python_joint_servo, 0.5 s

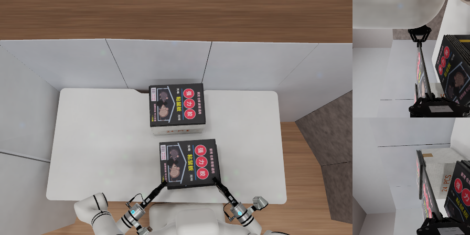R joints -23 88 -156 -89 23 -55 78, 213 -98 223, 78 62 0, -1 0 -100, 7. L joints -31 -97 56 -85 -91 -116 310, 202 112 222, 70 -71 0, 0 0 -100, 7. Camera 184 62 1372, 26 0 -97, -2 -100 0
right.servo_j([-0.407, 1.543, -2.729, -1.561, 0.402, -0.953, 1.358])
right.gripper.move(0.007)
left.servo_j([-0.541, -1.697, 0.977, -1.484, -1.588, -2.029, 5.402])
left.gripper.move(0.007)

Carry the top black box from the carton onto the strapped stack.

right.servo_j([-0.335, 1.771, -2.789, -0.833, 0.346, -1.405, 1.496])
right.gripper.move(0.000)
left.servo_j([-0.168, -1.931, 0.897, -0.866, -1.595, -1.866, 5.169])
left.gripper.move(0.000)
